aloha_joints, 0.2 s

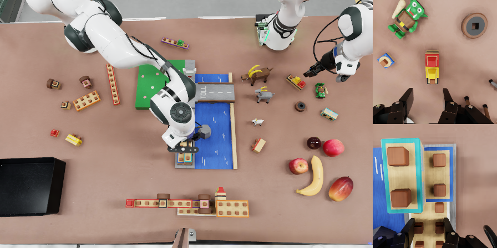R joints 40 66 5 -47 -4 114 45, 584 13 46, 0 1 -100, -2 -100 -1, 46. L joints 9 -22 10 -162 -3 126 -22, 274 601 130, -21 -17 -96, 67 -74 -1, 48. Camera 855 34 1047, -33 -1 -94, 0 100 -2
[0.149, -0.382, 0.180, -2.832, -0.046, 2.205, -0.385, 0.54, 0.692, 1.148, 0.080, -0.817, -0.062, 1.982, 0.784, 0.51]

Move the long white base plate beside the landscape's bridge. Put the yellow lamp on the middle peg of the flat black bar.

[0.148, -0.383, 0.180, -2.832, -0.048, 2.203, -0.384, 0.53, 0.692, 1.156, 0.080, -0.820, -0.064, 1.990, 0.785, 0.06]
